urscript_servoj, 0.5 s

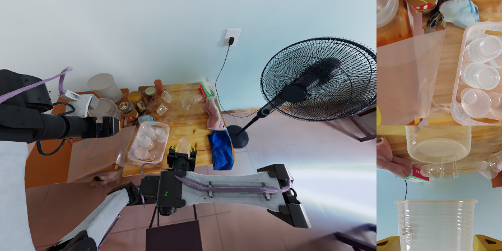R joints 85 123 108 -84 58 -80, 173 69 187, 83 -15 -53, 18 98 0, 51. L joints 18 68 84 -80 9 17, 238 363 288, 46 -1 -89, -1 -100 1, 94. Camera 46 73 638, 46 -6 -89, -6 -100 3
servoj([1.4874, 2.1498, 1.8935, -1.4699, 1.0081, -1.3901]) # right
rq_move(117) # right
servoj([0.3224, 1.1850, 1.4628, -1.3965, 0.1565, 0.2885]) # left
rq_move(2) # left

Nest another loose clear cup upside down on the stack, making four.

servoj([1.5097, 2.1823, 1.8393, -1.4052, 1.0272, -1.3365]) # right
rq_move(130) # right
rq_move(1) # left
